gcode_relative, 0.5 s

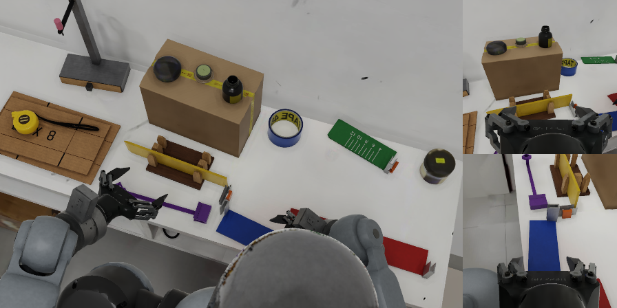R 333 87 42, 10 61 -79, 99 -14 2, 77. L 307 346 213, 79 -21 -57, -27 -96 -2, 102. Camera -80 18 1300, 42 15 -90, 34 -94 0

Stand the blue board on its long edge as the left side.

T1 G91 G1 X1.8 Y7.7 Z-1.4 A-0.2 B0.9 C0.7 S75.7
